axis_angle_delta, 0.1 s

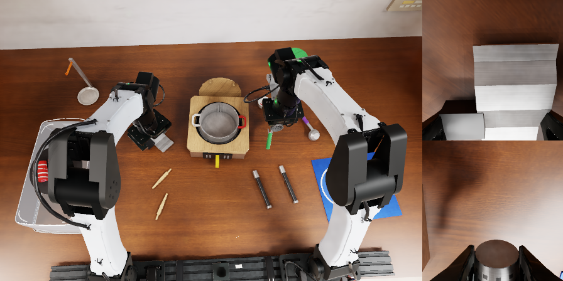R 397 -180 80, 0 0 -100, 6 -100 0, 35. L 386 193 17, -4 1 -100, 69 -73 -3, 70. Camera 67 26 796, 36 -1 -93, -4 -100 0

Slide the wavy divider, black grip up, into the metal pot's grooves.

right position: 0.0 0.0 0.0; gripper: 0.0
left position: 0.5 -0.8 1.4; rotation: -0.04 -0.15 0.99 13.2; gripper: 2.8
